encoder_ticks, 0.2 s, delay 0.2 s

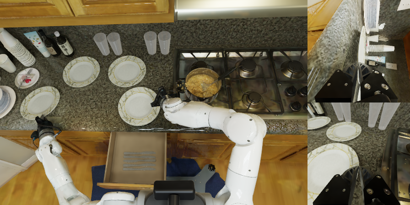R joints 31 -78 -43 -94 149 5 -31, 586 57 94, 65 27 -70, 38 -92 0, 0. L joints 93 -40 -119 -72 -135 0 26, 507 749 54, 79 50 -35, 30 19 94, 3. Camera 0 6 1144, 46 7 -88, 0 -100 -8
2401,1160,1562,978,3743,2110,1692,0,3111,1592,699,1226,514,2047,2345,3

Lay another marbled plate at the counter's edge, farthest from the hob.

2401,1160,1562,978,3743,2110,1692,0,3107,1590,705,1232,516,2049,2340,43
